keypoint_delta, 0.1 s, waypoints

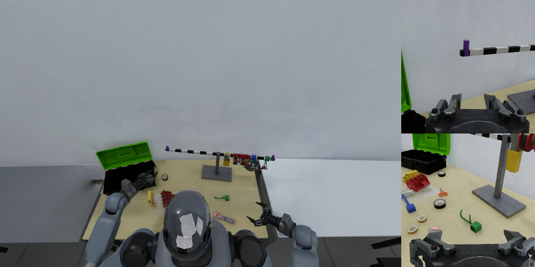R 270 1055 341, -63 51 58, 67 -2 74, 103. L -335 979 561, 44 38 82, 89 -4 -46, 40. Camera 1242, -2 74 68, 100 3 0

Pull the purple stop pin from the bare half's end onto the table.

R503485478500508475484511489 L505485531497501502505501498
